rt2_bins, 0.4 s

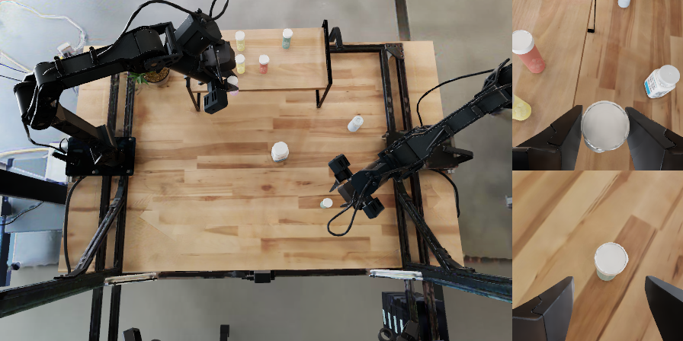R -150 -221 86, -31 48 -82, 84 54 0, 47. L 122 66 259, 6 -64 -77, -99 -10 1, 27. Camera -261 15 983, 21 0 -98, -2 -100 0

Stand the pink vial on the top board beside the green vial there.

0 130 129 128 128 128 127 103 210 95 139 128 128 151 222
